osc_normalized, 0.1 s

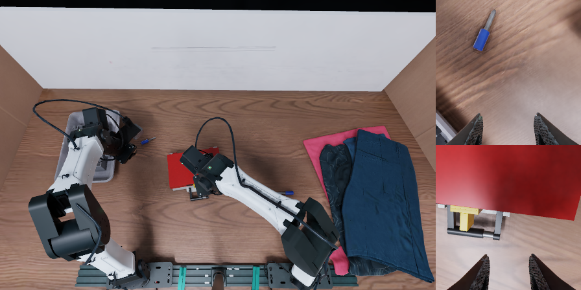R 271 35 110, 18 6 -98, 31 -95 -1, 28. L 398 322 117, 33 -15 -93, -58 -81 -8, 37. Camera 41 18 876, 45 -1 -89, 0 -100 1

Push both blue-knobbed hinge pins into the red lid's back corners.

[-0.001, -0.092, -0.004, -0.006, 0.000, 0.083, 0.38, 0.082, 0.015, -0.020, 0.010, 0.014, -0.079, 0.19]
